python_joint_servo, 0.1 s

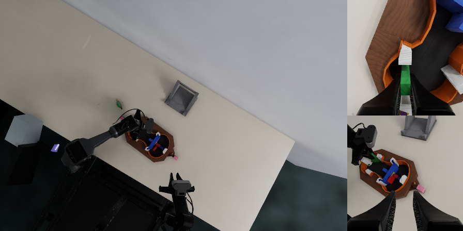R joints 6 54 -46 31 54 -26, 225 -184 245, 50 48 -72, 42 -86 -28, 24. L joints -28 116 -79 -3 58 42, 337 116 59, 1 -3 -100, -93 -38 0, 11. Camera 399 -84 1314, 7 5 -100, 50 -86 -1
right.servo_j([0.102, 0.937, -0.794, 0.540, 0.944, -0.447])
right.gripper.move(0.024)
left.servo_j([-0.493, 2.017, -1.371, -0.048, 1.006, 0.724])
left.gripper.move(0.011)

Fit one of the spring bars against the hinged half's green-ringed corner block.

left.servo_j([-0.509, 2.041, -1.397, -0.022, 1.029, 0.703])
left.gripper.move(0.000)
